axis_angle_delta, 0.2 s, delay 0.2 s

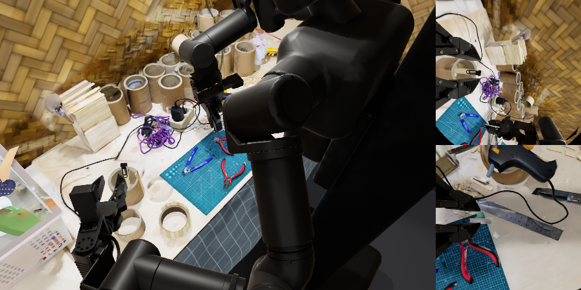R 328 -18 18, -4 -13 -99, -94 34 0, 25. L 312 421 195, 73 -61 -31, -64 -77 0, 39. Camera -167 540 865, 41 -47 -79, -75 -66 0

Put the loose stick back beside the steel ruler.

right position: -0.7 -0.6 5.5; rotation: -0.06 0.05 -1.00 5.7; gripper: 2.6
left position: 0.0 0.0 0.0; gripper: 4.0
